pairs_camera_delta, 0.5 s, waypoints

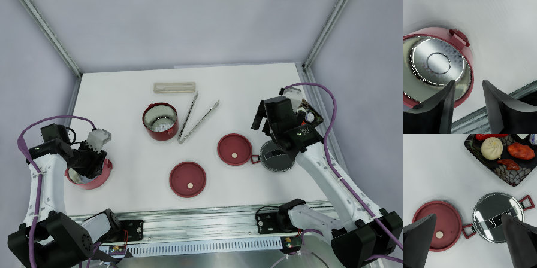R 248 -33 786, 21 -35 91, 95 29 -11, 90. L -377 123 810, 21 14 97, 85 47 -25, 38. Camera 876, -1 -47 -88

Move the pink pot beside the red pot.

L: position x=-6 y=+15 z=+19 rotation rx=+1.4 ry=+0.1 rz=+0.4 grip=-1
